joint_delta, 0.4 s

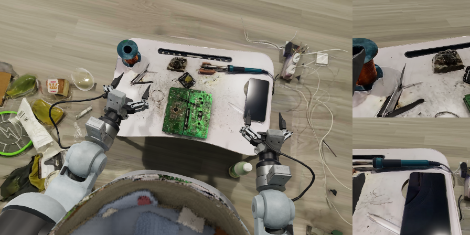R joints -98 73 30 128 14 -13 2, 417 -209 401, 95 14 -28, 14 -99 -1, 92. L joints 96 -74 -31 -127 -13 13 0, 424 202 408, 95 -16 -27, -16 -99 0, 92. Camera 128 0 1218, 24 6 -97, 24 -97 0

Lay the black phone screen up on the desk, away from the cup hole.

R578504493520526289531500
